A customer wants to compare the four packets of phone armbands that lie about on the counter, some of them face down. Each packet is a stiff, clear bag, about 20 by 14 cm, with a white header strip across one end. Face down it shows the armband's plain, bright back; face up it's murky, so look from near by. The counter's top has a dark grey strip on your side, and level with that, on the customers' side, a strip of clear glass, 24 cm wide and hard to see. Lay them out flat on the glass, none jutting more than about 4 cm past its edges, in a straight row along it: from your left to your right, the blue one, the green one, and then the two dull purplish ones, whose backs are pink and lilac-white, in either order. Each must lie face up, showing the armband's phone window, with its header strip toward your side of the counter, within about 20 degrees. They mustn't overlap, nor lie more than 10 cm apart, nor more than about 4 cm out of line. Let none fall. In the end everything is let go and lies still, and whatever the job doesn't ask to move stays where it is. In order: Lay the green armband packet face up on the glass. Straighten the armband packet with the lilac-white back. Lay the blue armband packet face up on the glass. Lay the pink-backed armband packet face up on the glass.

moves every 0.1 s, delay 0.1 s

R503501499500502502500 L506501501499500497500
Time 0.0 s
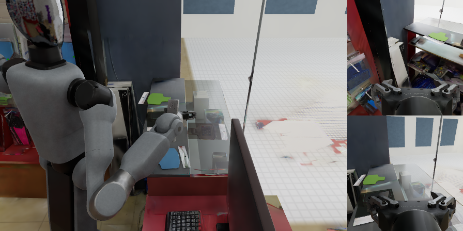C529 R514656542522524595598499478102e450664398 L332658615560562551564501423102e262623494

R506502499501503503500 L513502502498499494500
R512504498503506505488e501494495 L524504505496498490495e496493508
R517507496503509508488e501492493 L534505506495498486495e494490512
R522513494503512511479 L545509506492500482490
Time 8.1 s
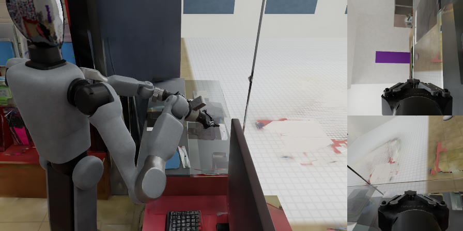C529 R559674533570555545522544413000e479669420 L536688613597517483482598496003e385637590

L502510502502501504507
L501508503505500510519
L499506502507500515514
L495499497507501515519
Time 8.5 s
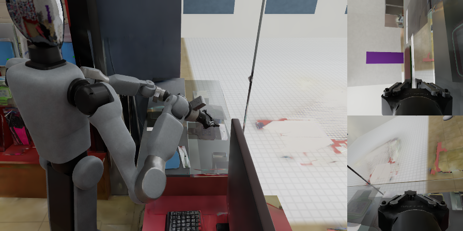C529 R559674533570555545522544413000e479669420 L536693614594529484471596501016e387635589

L491501494506502514511
L484502495504501511510
L482500495502500507505
L479495495501501503506
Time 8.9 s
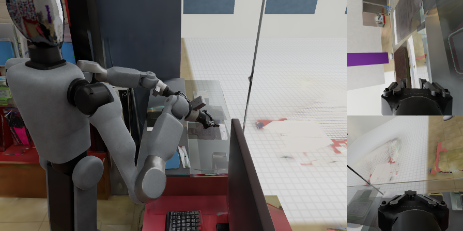C529 R559674533570555545522544413000e479669420 L532693614588545486455589508031e385628593

L480488493500501501505
L485485495500501500506
L492484493500501500505
L497490495
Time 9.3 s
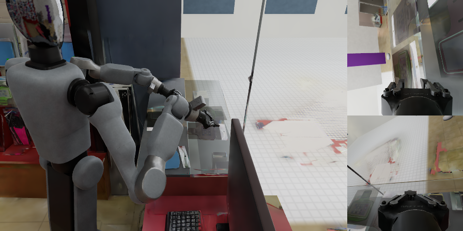C529 R559674533570555545522544413000e479669420 L523690613586548486452587509039e375626599

L500495498
hold
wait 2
R501503500 L502499494
R502505501 L505497488500498500500
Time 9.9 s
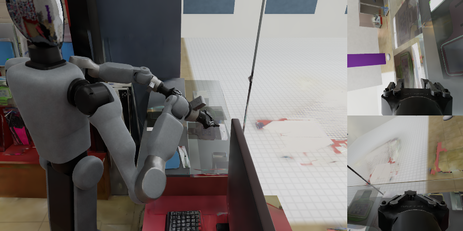C529 R559674533570555545522544413000e479669420 L523688612586549486452587509041e374625600

R503512502 L511494472500497499500
R503516503501501502500 L515493460500497499500
R503521503501502503500 L517497450499497500500
R504520503 L519500448499497500500
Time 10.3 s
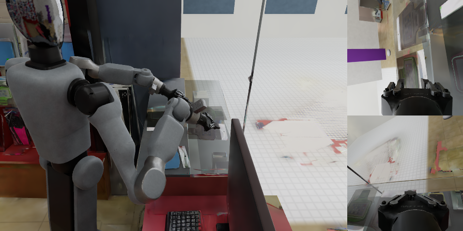C529 R561678534570555545521544413000e478670420 L527686603587548492452588506041e375626599

R504520504501501502500 L518505450499497500500e514518489
R505520504 L516509454500497500500e514521487
R505519504501502502500 L512508465
R504518504 L508505475499499499500
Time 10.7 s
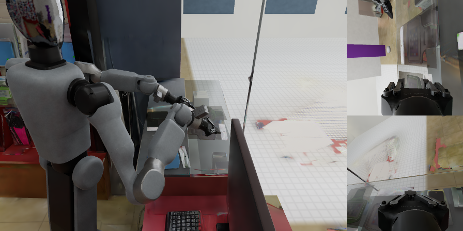C529 R562686535570556544518546413000e477671421 L534689585587548497452588503041e380631595

R503513503 L503502492
R502510502501501501500 L501501495
R501504501
hold
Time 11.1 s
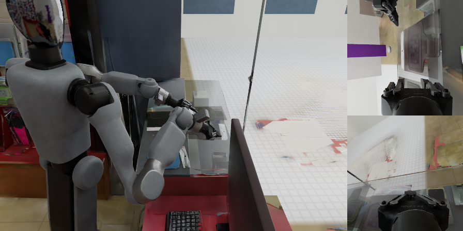C529 R564691536570557544517547413000e476673422 L535690581588548497452588502041e381633594

hold
hold
R500508503 L500508501
R501517505 L499517504
R499521503 L498523504
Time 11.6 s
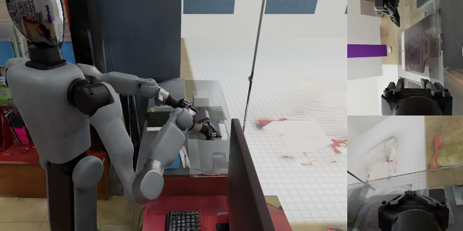C529 R564692537570556544517547413000e475673422 L535691581588547497453588502041e382633593

R500517501 L499519503
R500511504 L500511496
R499507508 L499507492
R502502510 L496504488501501501500
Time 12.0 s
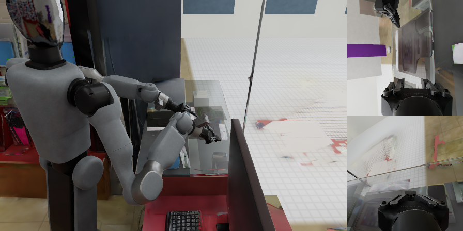C529 R564698539570557544516547413000e475674423 L535696581588547498453588502041e382636592

R505501508500499500500 L493504485
R511500509500498500500 L488504481500504501500
R514500511500497500500 L484504478500505501500
R517500515500496499500 L483504470500506501500e487510502
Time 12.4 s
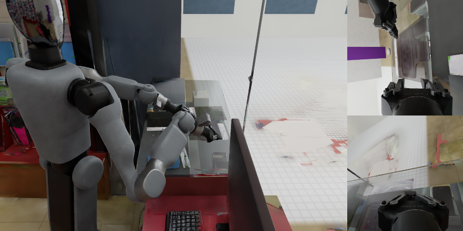C529 R566698543569556546518548414000e477675427 L533696575588548495453588504041e380636593

R517500519500495499500 L484504463500507501500e489512500
R515500522500495499500 L488504460499507500500
R512500524500496500500 L491505460499507501500
R507500526500496500500 L497505460500508501500
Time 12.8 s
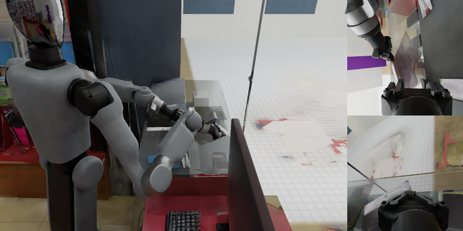C529 R572698551566555551524548416000e483674432 L528697562587548488453588508041e377639593

R504500527500495499500 L502504460500508501500
R499500528500495499500 L507504462500507501500
R495501527500495500500 L511505466500507501500e518508487
R493500525501496500500 L514504473500506501500e518508486
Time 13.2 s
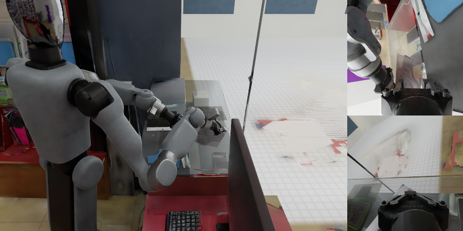C529 R573697562563555555530548418000e487673439 L530697546585548478454588514041e382640590

R493501521500496500500 L515504481500504501500
R493501515 L511504489500503500500
R496501509 L507504495
R500496504 L501499500
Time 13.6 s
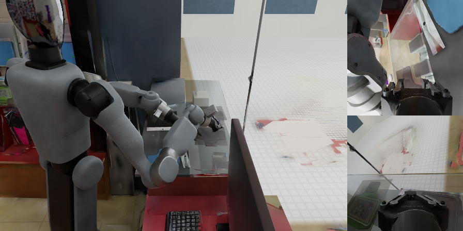C529 R571697569561554558534548419000e488674443 L535697538583548473455588516041e388641586

R503491501 L496492500
R503485499e508493497 L496486501
R502481497e509492494 L499483502
R498482483500501499500 L503485517500497500500
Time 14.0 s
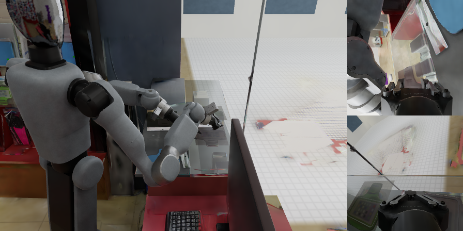C529 R571695570560555558533548419000e489673444 L534695538583548473454588516041e388640586

R494486470500503499500 L506486532500494500500
R492493454499506500500 L509492549500491500500
R489497448499506501500 L511497557500490500500
R489498445499506500500 L511500561500489501500e498503500
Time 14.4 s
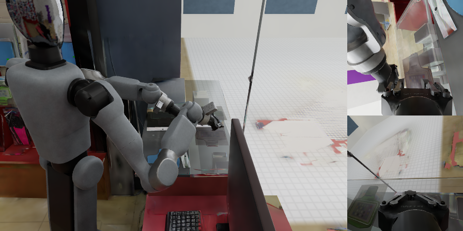C529 R569690556563555554529548417000e487671433 L537689550585548480454588512041e387638588

R489498444499507500500 L511498561500489500500e500503499
R488500445499507501500 L511499558500490500500
R489500447500507501500 L511501557500490500500
R491503461500505500500 L509501543500492500500
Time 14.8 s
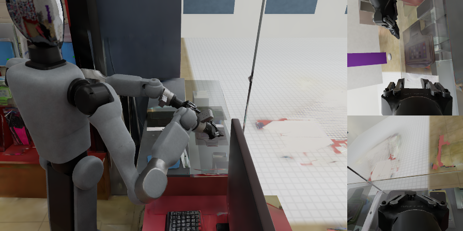C529 R566689534568556547520548414000e478669418 L542688573587548492452588506041e387638588

R493506475 L505505528500495500500
R496504489 L502504512
R499501496e495503500 L500503505
Re498503503 L499502501
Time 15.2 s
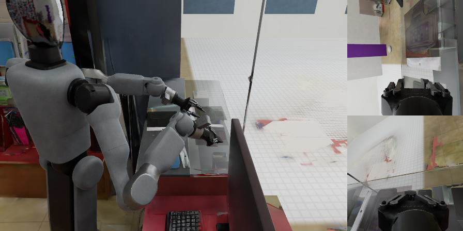C529 R564691525569557545517547414000e471668411 L544689583588548498453588503041e389637587

L499502501
hold
hold
hold
hold
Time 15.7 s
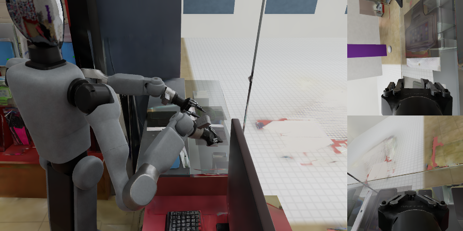C529 R563691525569556545517548414000e470668411 L544689583588548498452588503041e389637587

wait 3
R499510495 L500510496
R498519491 L499519492
R497524491 L499522492
R499520495 L500516496
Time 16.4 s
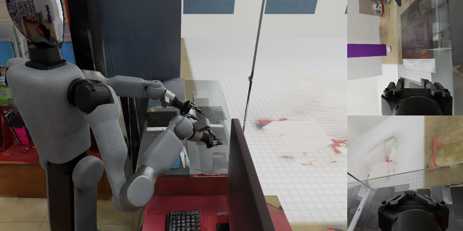C529 R563694523570556545518548414000e468668410 L543694582588548498453588503041e389639587

R499513503 L501508495
R499508508 L500506490
R503503511 L496504487
R507502511 L492504487499502501500
